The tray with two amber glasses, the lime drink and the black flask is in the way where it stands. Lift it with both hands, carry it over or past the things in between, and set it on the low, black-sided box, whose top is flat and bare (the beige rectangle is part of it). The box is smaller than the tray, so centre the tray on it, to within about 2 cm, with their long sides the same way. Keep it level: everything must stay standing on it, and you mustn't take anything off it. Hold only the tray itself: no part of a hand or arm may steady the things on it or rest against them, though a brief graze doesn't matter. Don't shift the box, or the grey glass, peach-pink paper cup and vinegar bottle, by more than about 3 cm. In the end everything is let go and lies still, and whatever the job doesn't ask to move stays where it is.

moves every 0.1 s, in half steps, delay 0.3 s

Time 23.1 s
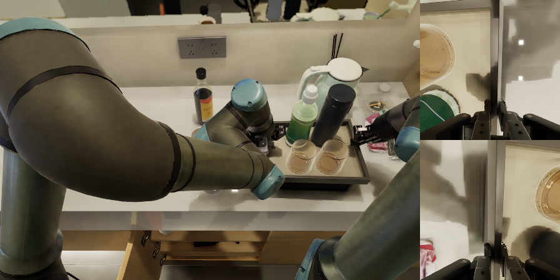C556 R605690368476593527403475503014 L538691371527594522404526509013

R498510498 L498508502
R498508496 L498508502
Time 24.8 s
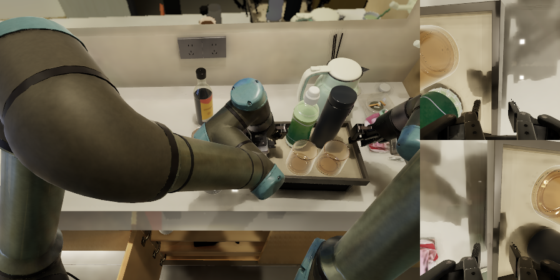C556 R606689367476593527403475503040 L538689371528593523404526510039

R559410469498500500540 L434410480500498502540
R563412470500500500533 L429412481500500502534
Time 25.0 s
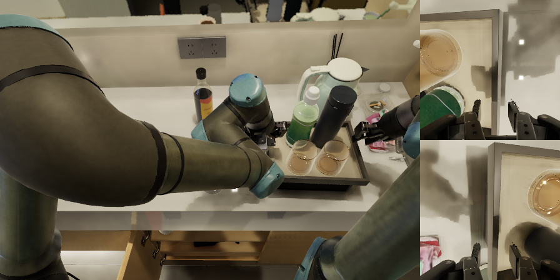C556 R608684366476593527403474503041 L536684369528593523404526510040

R553434475500500500527 L439434486502500502528
R542450480500500502517 L451450489502500500516
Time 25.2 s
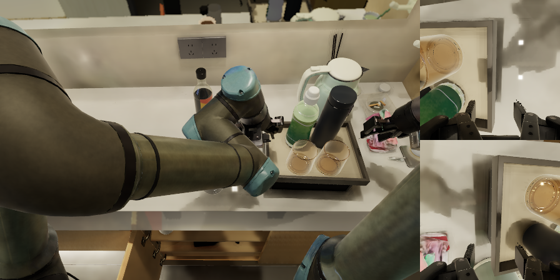C556 R612675363476593527403474503058 L532675367528593523404527509056

R519478488 L472478495
R509492495 L484492499
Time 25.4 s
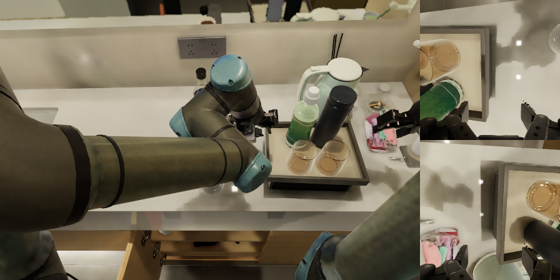C556 R618667361476593527403474503078 L526667366528593523404526509078

R498504498 L496506502
R498504498 L496506502
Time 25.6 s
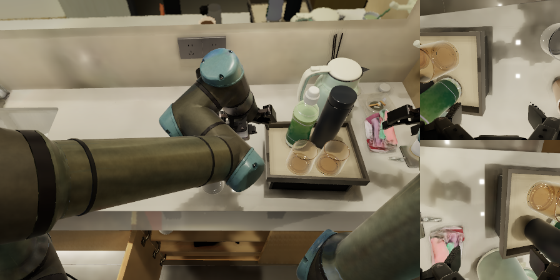C556 R622663359476593527403474503088 L522663365528593524404526509087

R498504498 L496504502
R498504498 L498502502
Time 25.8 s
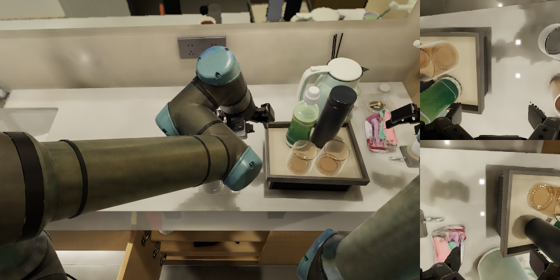C556 R622662359476593527403474503088 L521662364528593524404526509087

R498504498
R498504498
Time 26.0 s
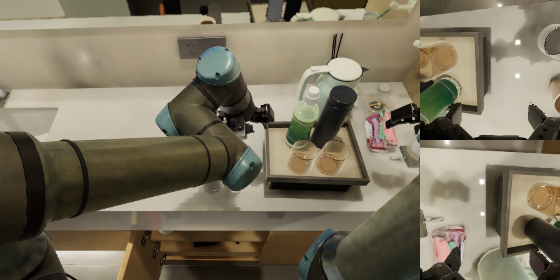C556 R622662359476593527403474503088 L521662365528593524404526509087

hold
hold
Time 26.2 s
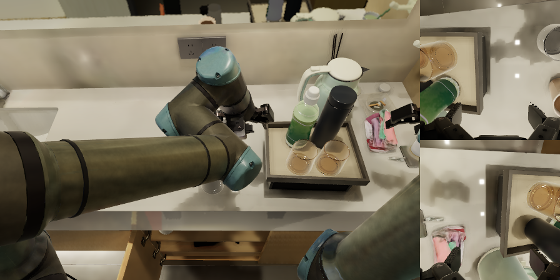C556 R622662359476593527403474503088 L521663365527593524404526509087

hold
hold
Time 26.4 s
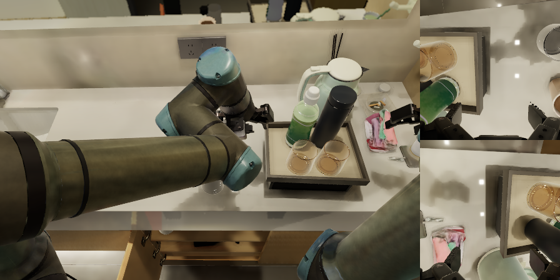C556 R622663359475593527404474503088 L521663365527593524404526509087

hold
hold
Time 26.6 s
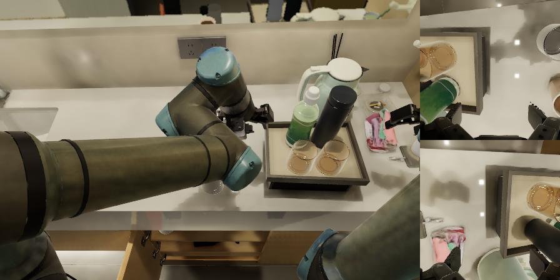C556 R622663359475593527404474503088 L521663365527593524404526509087

hold
hold
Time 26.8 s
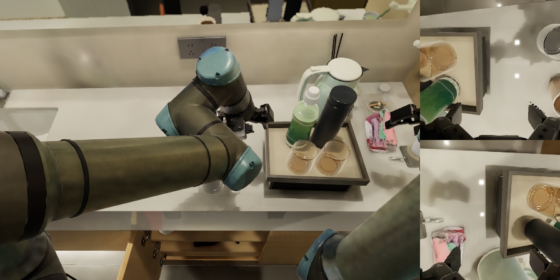C556 R622663359475593527404474503088 L521663365527593524404526509087

hold
hold
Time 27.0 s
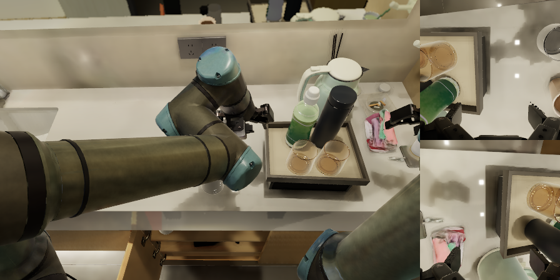C556 R622663359475593527404474503088 L521663365527593524404526509087

hold
hold
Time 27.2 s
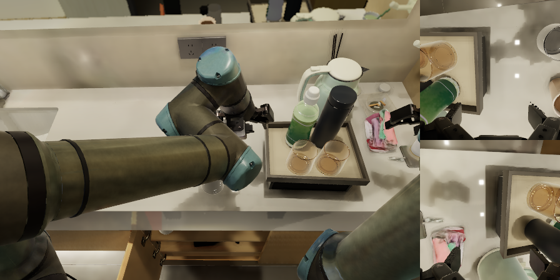C556 R622663359475593527404474503088 L521663365527593524404526509087

hold
hold
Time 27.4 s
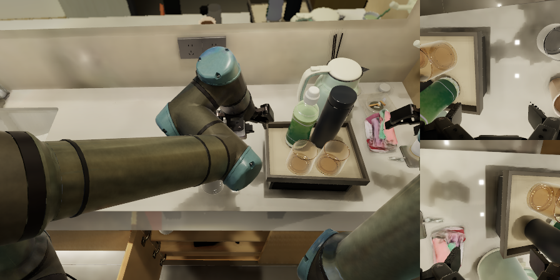C556 R622663359475593527404474503088 L521663365527593524404526509087

done
